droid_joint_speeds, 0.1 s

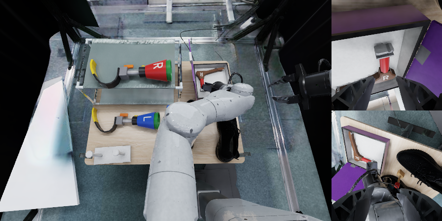R joints 48 -30 -69 -108 -140 5 -39, 411 -201 274, 21 48 -85, -92 -20 -33, 41. L joints 27 -94 15 -52 67 -10 -66, 552 -23 72, 63 23 -74, -3 96 27, 32. Camera 165 202 792, 32 0 -95, -1 -100 0

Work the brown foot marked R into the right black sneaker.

[0.00, 0.00, 0.00, 0.00, 0.00, 0.00, 0.00, 0.47, 0.07, -0.06, 0.04, 0.19, 0.03, 0.01, 0.09, 0.60]
